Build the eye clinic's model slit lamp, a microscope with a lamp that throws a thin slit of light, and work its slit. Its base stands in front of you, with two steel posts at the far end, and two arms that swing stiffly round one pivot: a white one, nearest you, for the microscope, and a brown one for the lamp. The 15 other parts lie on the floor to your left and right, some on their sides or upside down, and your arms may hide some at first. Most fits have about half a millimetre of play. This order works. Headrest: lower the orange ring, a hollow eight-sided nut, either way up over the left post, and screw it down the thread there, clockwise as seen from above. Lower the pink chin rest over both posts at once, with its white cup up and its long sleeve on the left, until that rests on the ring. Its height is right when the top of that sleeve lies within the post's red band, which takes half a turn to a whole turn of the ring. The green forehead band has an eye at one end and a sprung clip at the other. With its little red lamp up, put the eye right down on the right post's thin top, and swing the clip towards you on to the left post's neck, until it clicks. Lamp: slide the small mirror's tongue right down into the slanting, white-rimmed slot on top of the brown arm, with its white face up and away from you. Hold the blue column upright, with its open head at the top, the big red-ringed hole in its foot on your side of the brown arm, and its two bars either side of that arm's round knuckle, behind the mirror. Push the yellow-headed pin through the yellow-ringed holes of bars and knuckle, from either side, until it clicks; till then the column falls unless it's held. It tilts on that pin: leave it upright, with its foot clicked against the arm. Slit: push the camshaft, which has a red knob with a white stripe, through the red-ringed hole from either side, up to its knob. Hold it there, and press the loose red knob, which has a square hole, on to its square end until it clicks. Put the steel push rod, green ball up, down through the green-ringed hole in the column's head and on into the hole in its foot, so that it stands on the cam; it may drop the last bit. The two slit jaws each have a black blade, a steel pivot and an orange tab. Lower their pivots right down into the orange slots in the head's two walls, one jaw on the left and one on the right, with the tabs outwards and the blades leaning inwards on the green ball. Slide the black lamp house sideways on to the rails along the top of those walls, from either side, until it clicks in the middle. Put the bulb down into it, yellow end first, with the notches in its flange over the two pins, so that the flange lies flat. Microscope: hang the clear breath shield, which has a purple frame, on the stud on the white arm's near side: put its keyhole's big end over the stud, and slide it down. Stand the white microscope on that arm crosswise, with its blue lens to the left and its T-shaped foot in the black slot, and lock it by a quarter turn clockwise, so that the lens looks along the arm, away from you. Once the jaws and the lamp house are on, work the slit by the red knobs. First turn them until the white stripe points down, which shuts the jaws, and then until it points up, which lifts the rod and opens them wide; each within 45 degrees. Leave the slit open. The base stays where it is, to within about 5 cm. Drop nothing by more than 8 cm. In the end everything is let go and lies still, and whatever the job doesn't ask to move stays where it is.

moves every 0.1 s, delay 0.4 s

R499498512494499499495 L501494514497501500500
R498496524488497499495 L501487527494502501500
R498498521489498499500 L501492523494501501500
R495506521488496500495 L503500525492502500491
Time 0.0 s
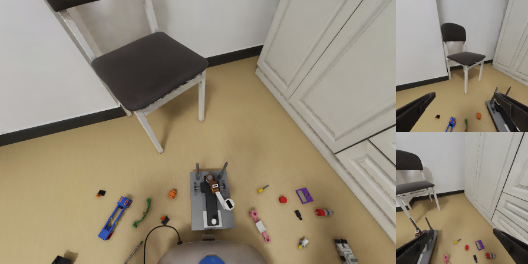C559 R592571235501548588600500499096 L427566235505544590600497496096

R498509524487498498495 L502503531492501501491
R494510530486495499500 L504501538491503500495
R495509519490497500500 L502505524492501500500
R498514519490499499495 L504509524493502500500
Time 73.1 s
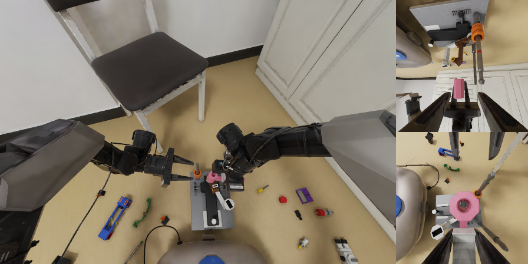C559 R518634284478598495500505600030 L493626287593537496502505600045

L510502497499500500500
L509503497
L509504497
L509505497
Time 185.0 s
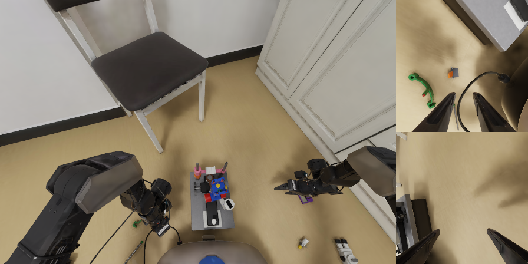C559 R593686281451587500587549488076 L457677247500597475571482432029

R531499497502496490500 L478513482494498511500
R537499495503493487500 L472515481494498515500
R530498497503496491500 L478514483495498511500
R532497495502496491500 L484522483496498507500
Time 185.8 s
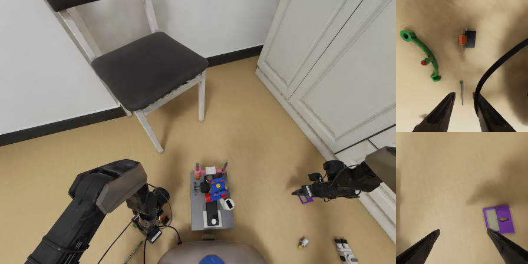C559 R615687279476597502597524508076 L442686238474589463578498438029

R528500491499496492500 L497501496
R522500493499497494500 L498500499
R515505496500498495500 L498500499
R511509497500499497500 L498500499
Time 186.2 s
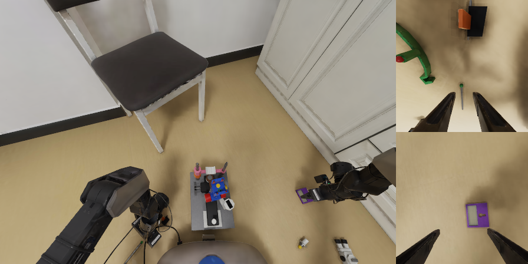C559 R625687277489599501598511518076 L439694234470587461579500439029

R508510496 L498500499
R507509497500500498500
R508508497
R507508497500499498500
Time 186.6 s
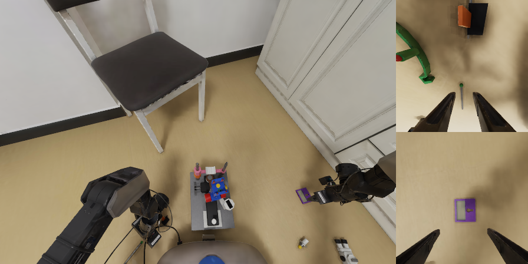C559 R632687275496600501597504522076 L439694233470587461579500439029

R507508498
R507507498
R506504498
R505502498
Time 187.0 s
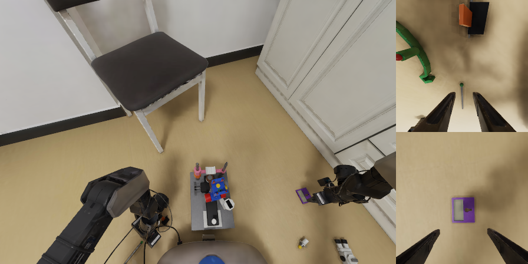C559 R633690275498600501597502523076 L439694233470587461579500439029

R505500498
R505500498
R505500498
R505500498
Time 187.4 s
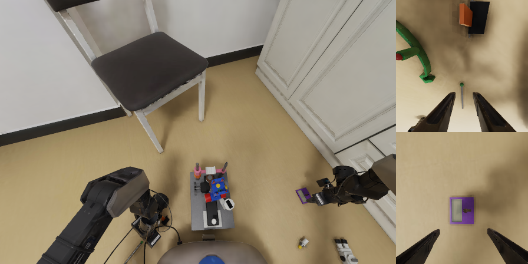C559 R634692275498600501597501524076 L439694233470587461579500439029

R503500499
hold
hold
hold
R495506500499500500500 L494510498501501499500
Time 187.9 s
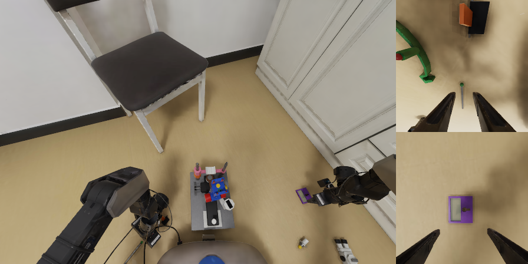C559 R634693274499600501597501524076 L439694233470587461579500439029

R490511500498499500500 L488520495
R488514500 L487521492
R488515501 L490519487
R491515500 L494517489
R494514499 L495517490
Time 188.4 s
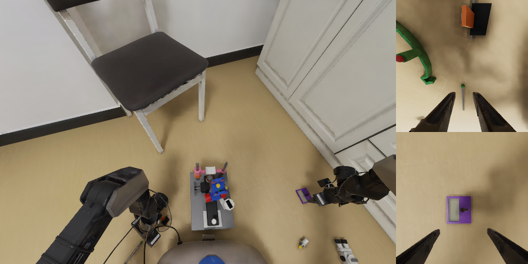C559 R635693275500600501597500524076 L438696234470588462579501439029

R496514498 L496511491
R496514499 L497507492
R496514498 L499503496
R496514498 L500501498
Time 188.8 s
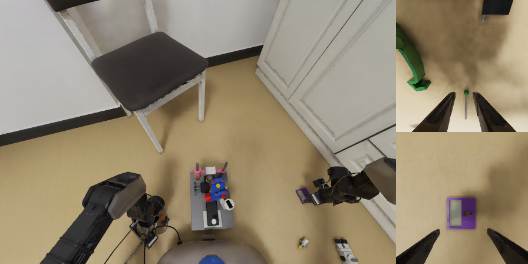C559 R633698275500600500597500524076 L434702232470588462579501439029

R497510499499500500500
R499507500
R498503501
R497501501
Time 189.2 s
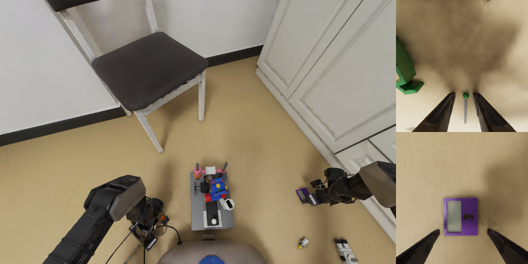C559 R634703275500600500597500524076 L433705230470587462579501439029

R497501500500500500467 L501501499499500500471
R497500500500500500467 L500501499499500500471
R497500500500500500480 L500500499499500500485
R497500500500500500485 L500500499499500500491
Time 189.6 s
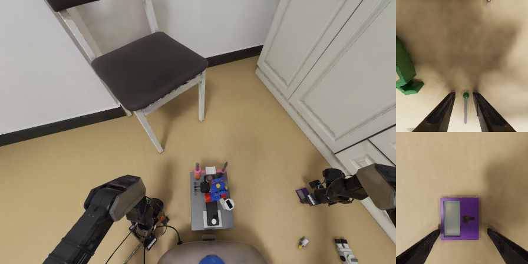C559 R634705275500600500597500524076 L433705230470588462579501439029

R497500500500500500485 L500500499500500500491
R498500501500500500485 L500500499500500500492
R500492502501500500490 L502492503
R503485504 L505485507502501499491
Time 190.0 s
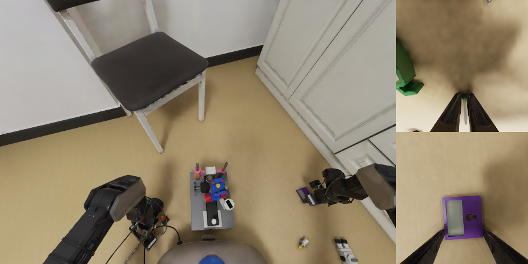C559 R634705275501600499597499524059 L433705230470587462579501439009

R503474502 L503474504501501500491
R504466504 L501466505
R503474504 L501477506
R504486506 L501490508
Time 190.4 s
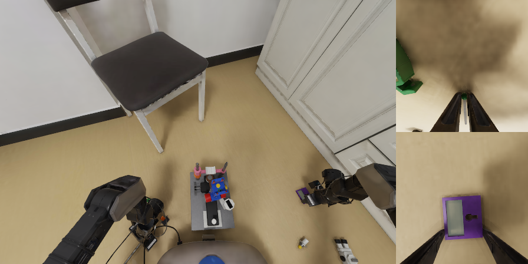C559 R633704274500600499597500524059 L433704229470587461579500439009

R505495505 L502498507
R505498501 L501498503
R504499500 L501499502
R504499500 L501500502
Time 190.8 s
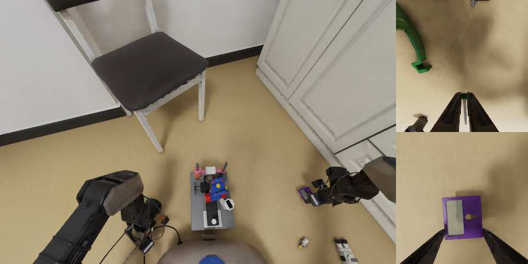C559 R631696275500600499597500524059 L433695228469587461578499438009

R502499500
hold
hold
hold
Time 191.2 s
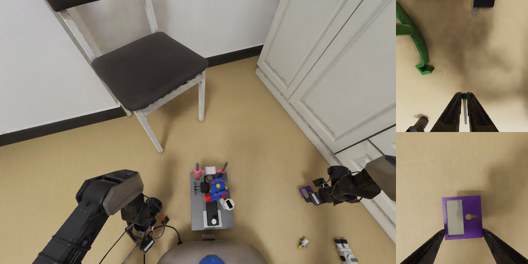C559 R632695275500600500597500524059 L433695229469587461578500438009

R498489500499501501490 L501488502
R495478500498502501490 L502476503500499499492
R484479503497506503490 L510470513502501495492
R473485506496509504490 L517470521504502492492
R468492504496508504490 L519474524506503492492
R465495502495507505490 L520474523506503492492
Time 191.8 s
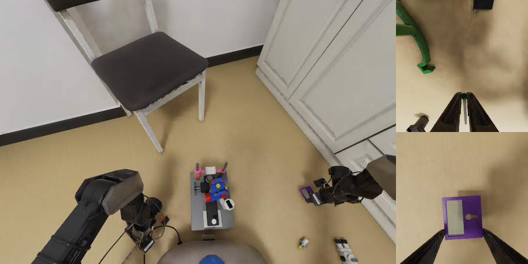C559 R632693274499600499597501524059 L433693229469587461579500438009

R466496500494508505490 L522473522505503490492
R469496500494508504490 L522473521505504490492
R469495501494508503490 L521472522506504490492
R468495500493508503490 L522471520506504490491
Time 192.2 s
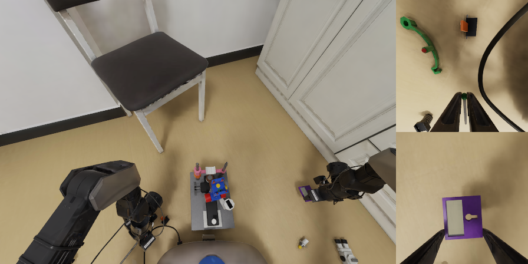C559 R625688274495600493599506510059 L439682235476591466577496436009

R469495500494507503490 L521472519506504490492
R470495499494507502490 L522471518507504490492
R469494498493508502490 L521469517507504490492
R470494498493508502490 L521469515506505490492
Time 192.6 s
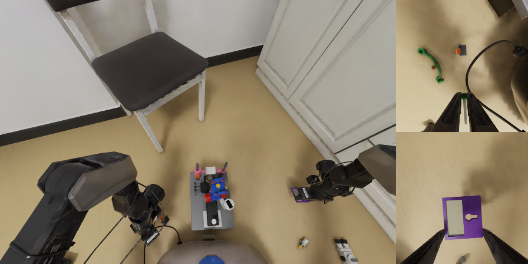C559 R614687272488598485599511495059 L447673241487595472573490432009

R470493498493507501490 L521468515506505489492
R470492497492508500490 L522468515507505489492
R471492497493507500490 L520469514507504490492
R470492496493507500490 L522469513507504489492
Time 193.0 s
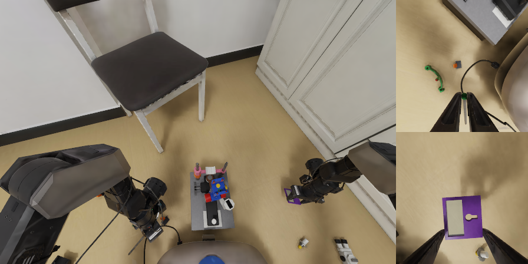C559 R603685271483596477597512480059 L455662247498598479567486427009

R470491494491508500490 L523468512508505488492
R472491495492506500490 L520471511507505490491
R472491495492506499490 L520471511507505490492
R471489493491507498490 L522469511508505489492
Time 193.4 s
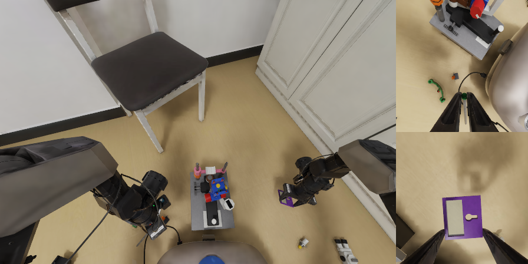C559 R593682269480593469594509466059 L463651252510599487561483422009

R473490494492506499490 L520472510507504490492
R473489493492506499490 L521471511507504490491
R473488492491507497490 L523471511508504489492
R475489492492505497490 L521473510508504490492
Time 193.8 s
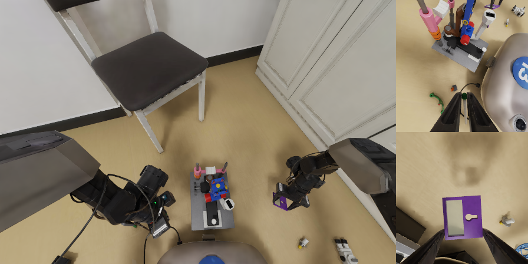C559 R584679266478589460589502454059 L471641255524597494553482417009

R475488493493504497490 L521473510508504490492
R476487491492506496490 L523471511508504489492
R476486492492505497490 L523471512508504490492
R476486492492504496490 L523471513508503490492
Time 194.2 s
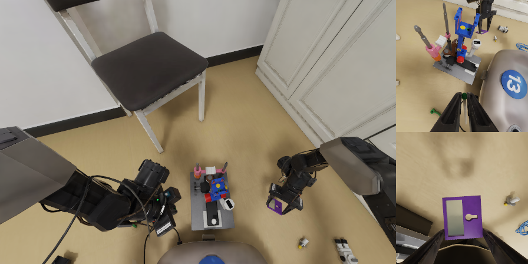C559 R575675262476584451583492445059 L480630259536593502546484413009

R477485491491505495490 L525471513508503489492
R478485490492504495490 L524472512508504489492
R478485490492504495490 L524472512508504489492
R478484490492504494490 L525471512508503489492
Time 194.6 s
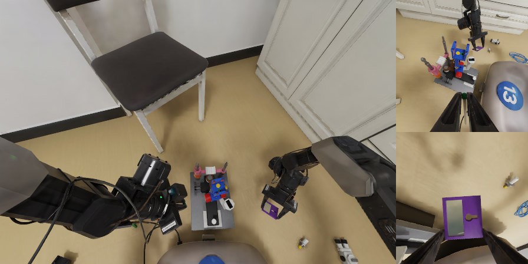C559 R567670258476579444577480439059 L488621262548587508540486409009

R479485490492504495490 L525471512508502490492
R480484490492503494490 L524470511508503490492
R481483489492503493490 L524468510508503489492
R481484489493503493490 L523469509507503489492
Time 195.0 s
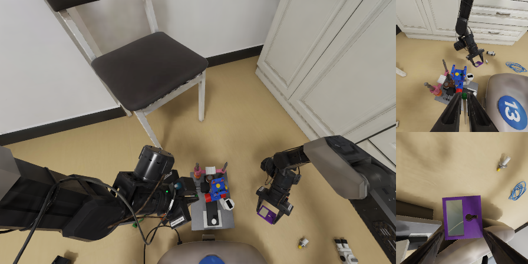C559 R560665254478574436569465436059 L497611267560579514534490406009

R482483488493503493490 L522469508507503489492
R483483490493502493490 L520471507507503490492
R485484491494501494490 L518474506507503491492
R488489494496501496490 L513481505505502493492
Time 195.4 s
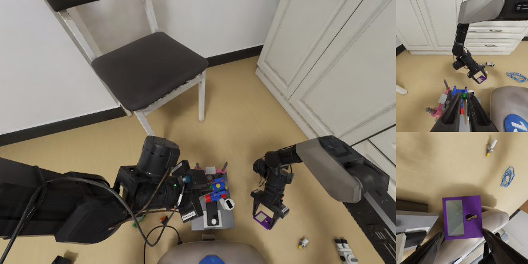C559 R554659250480568429560451436059 L506600270571568518530495405009

R490490493496501496490 L507495503503501496492
R491490493496501495490 L504505501
R491490493496501495490 L503509499501501499492
R491491495497501496490 L502512498
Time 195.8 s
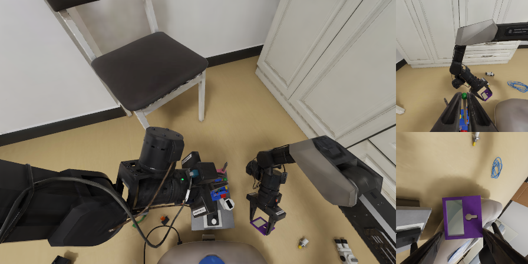C559 R549653246484563424552440439059 L514590273579557521526499403009

R492492496498500497490 L501511498
R493493496498500497490 L501509499500501499492
R494494497 L500507500
R496496498 L499509500
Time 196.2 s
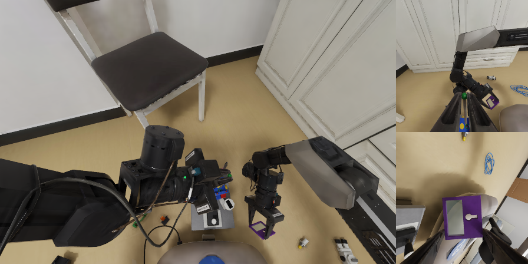C559 R546650244486560421545433441059 L516589274582553523526501403009

R498497499 L500510500
R498498500 L500508500
R498499499 L500505499
R498499499 L500502500
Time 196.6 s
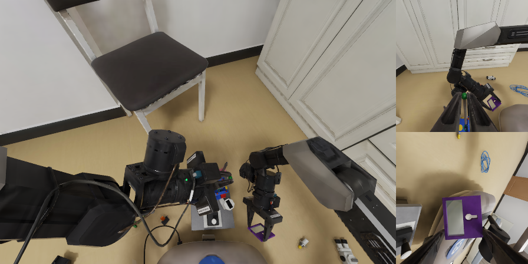C559 R544648243487558420543430442059 L516591274583552522525501403009

R498499499
hold
L499502500
hold
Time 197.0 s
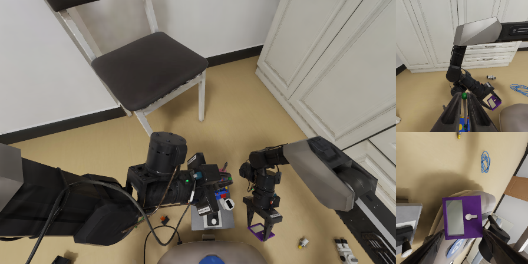C559 R544648243487559420543430442059 L516593273582552522525501403009

hold
hold
hold
hold
